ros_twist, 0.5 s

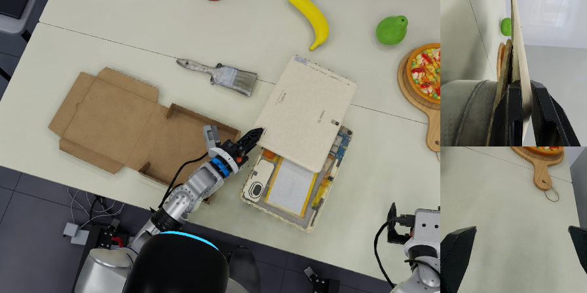R 277 -400 102, 87 -2 -49, 12 -96 25, 82. L 356 -49 102, 85 -53 -8, 10 -1 100, 7. Camera 78 -35 924, 26 7 -96, 25 -97 0

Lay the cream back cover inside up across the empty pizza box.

right_twist: {linear: {x: 0.000, y: 0.000, z: 0.000}, angular: {x: 0.00, y: 0.00, z: 0.00}}
right_gripper: {position: 0.082}
left_twist: {linear: {x: -0.008, y: 0.025, z: 0.074}, angular: {x: 0.11, y: -0.06, z: -0.01}}
left_gripper: {position: 0.000}
